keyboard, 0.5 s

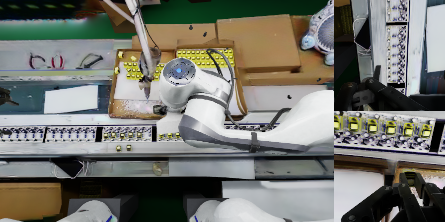R 12 694 200, -3 100 1, -99 -3 -10, 17. L -486 561 147, 0 100 0, 0 0 100, 88. Camera 762, 0 96 29, 100 1 0

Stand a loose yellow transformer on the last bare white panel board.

R> a48 f12 s35 e2 x17
